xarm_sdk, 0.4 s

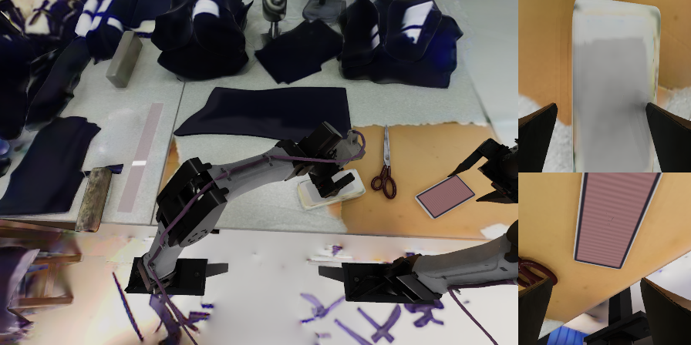R 247 -527 110, 11 -5 -99, -77 -64 -5, 86. L 276 -170 56, 3 -70 -71, -94 -27 23, 87. Camera 41 7 695, 38 6 -92, 2 -100 -6
right.set_servo_cartesian([246.8, -527.2, 109.9, -177.0, -6.5, -50.4])
right.set_gripper_position(843)
left.set_servo_cartesian([276.4, -170.2, 56.0, 162.2, -41.6, -61.9])
left.set_gripper_position(850)

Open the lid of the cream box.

right.set_servo_cartesian([246.8, -527.3, 109.8, -177.0, -6.4, -50.4])
right.set_gripper_position(850)
left.set_servo_cartesian([273.5, -173.3, 66.5, 165.3, -42.8, -63.8])
